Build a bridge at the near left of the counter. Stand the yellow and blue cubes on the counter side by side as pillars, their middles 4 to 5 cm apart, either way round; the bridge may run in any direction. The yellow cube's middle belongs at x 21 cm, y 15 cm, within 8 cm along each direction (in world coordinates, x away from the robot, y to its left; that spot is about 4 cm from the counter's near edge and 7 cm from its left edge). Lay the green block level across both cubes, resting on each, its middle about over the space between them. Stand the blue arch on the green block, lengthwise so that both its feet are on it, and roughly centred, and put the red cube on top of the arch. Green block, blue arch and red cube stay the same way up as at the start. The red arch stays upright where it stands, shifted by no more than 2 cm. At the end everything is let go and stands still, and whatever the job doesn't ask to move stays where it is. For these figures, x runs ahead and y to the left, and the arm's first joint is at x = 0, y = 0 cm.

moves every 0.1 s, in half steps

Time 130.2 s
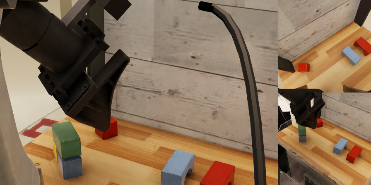C525 R488576389558570542546514413075

R547506463484444499474
R542508466484444499474
R539508470486444498488
R535508473488444498509
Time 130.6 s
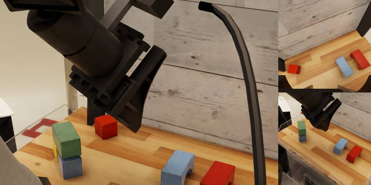C525 R499576384550572548562509422049

R532510477486446498500
R530514479486446498500
R532510489488448498500
R537508496488448500500
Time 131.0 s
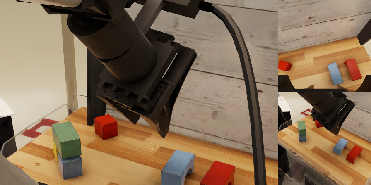C525 R507577381541575551575504434047

R535504500488450498500
R537488508495450495500
R533480510499454496500
R530486503496460499500
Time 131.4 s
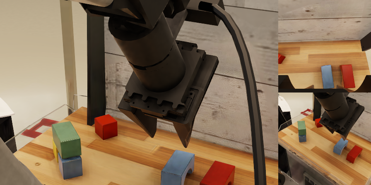C525 R514580379531580552586500449047

R516490501498470500500
R512496504500478500500
R509498508502484498500
R511502508502488498500
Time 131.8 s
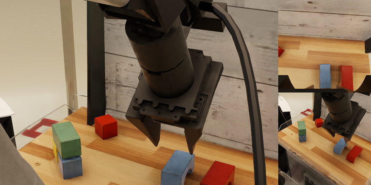C525 R515582379525582551590500457047

R507502507504492499500
R503504505504494501500
R498508500502498502500
R495516495
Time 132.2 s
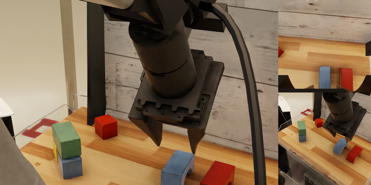C525 R516583380525581552591499459047

R495516495498500502500
R493516493
R495512493
R495510493
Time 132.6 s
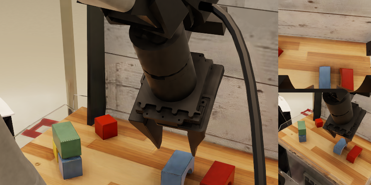C525 R516584380524582552591499459047

R495508493
R495508493
R497506495
hold
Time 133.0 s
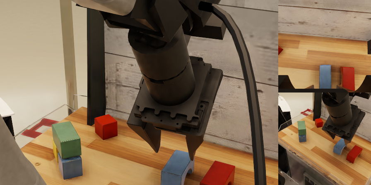C525 R515585379524583551591500459047

hold
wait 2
R501512504
R501524508500500502500
R501534508
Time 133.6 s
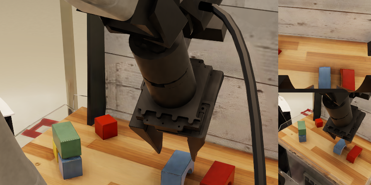C525 R516586380525582552591499459047

R499538508
R497526506
R499522506
R501520508
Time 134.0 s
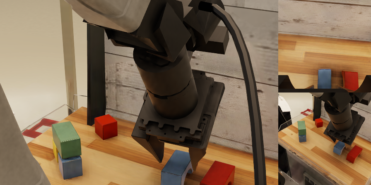C525 R517590381524582552591500459047

R499520508
R497522506
R497520506
R497518506
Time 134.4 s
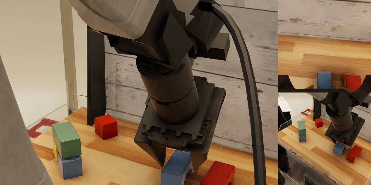C525 R517593382524582552591500459047

R497516506500500502500
R499514508
R497512504
R496510501
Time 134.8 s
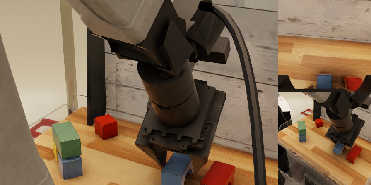C525 R517594383524582552591500459047

R494508501
R496506501
R496506501
R496506501
R496504501
hold
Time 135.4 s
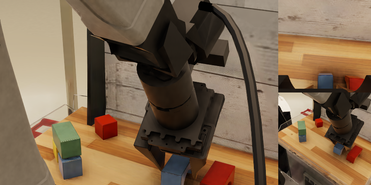C525 R517595383523582552591501459047

hold
hold
hold
R500500500500500498460
R500500500500500498460
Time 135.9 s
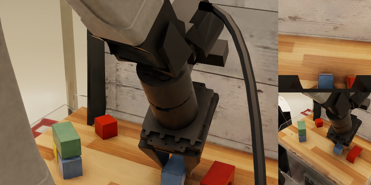C525 R517595383523582552591501459031

R500500498500500500468
R502500498498500500473
R502500498498500500474
R502500498500500500474
R509460508512500490490
